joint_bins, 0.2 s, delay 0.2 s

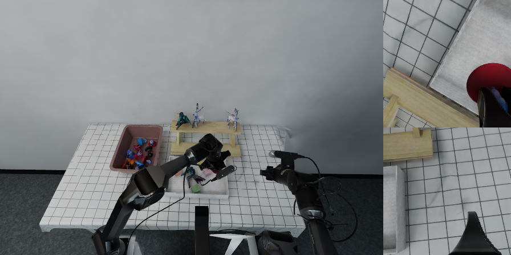R joints -10 53 -42 2 49 -1, 233 -335 211, 56 -8 -82, -16 -99 -1, 40. L joints -54 127 -119 1 71 101, 299 -114 141, 13 -20 -97, -38 90 -23, 14. Camera -103 14 882, 66 -2 -76, -2 -100 1

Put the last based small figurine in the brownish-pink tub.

128 128 128 128 128 128 105 129 127 129 128 127 128 0
